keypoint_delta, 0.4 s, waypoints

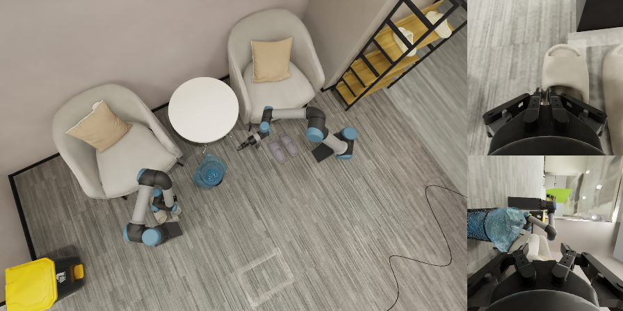R 41 1879 540, -84 6 -53, -2 -100 -8, 73. L -576 2402 154, 38 90 -20, -83 24 -50, 10. Camera 1869, 0 97 25, 100 0 0

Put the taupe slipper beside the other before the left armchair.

R500500500500495500500504500 L500503501481506488518495510
